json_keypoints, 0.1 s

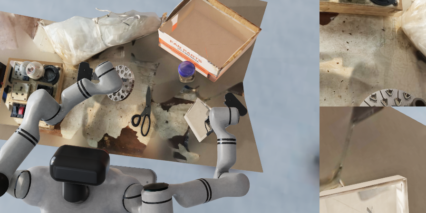R 277 -411 41, -1 0 -100, -67 -74 0, 5. L 405 14 150, 19 17 -97, 98 -5 19, 14. Camera 79 -243 1462, 19 4 -98, 12 -99 -2
{"right": {"points": [278.3, -411.6, 161.3, 285.6, -402.0, 41.3, 269.1, -420.4, 41.3]}, "left": {"points": [381.9, -5.5, 265.9, 421.5, 13.6, 153.0, 388.3, 15.3, 146.7]}}

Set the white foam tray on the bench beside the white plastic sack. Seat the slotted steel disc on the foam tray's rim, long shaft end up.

{"right": {"points": [278.2, -411.6, 161.3, 284.1, -403.8, 41.3, 270.7, -418.6, 41.3]}, "left": {"points": [383.3, -4.2, 268.3, 417.0, 15.7, 154.4, 397.4, 16.7, 150.5]}}
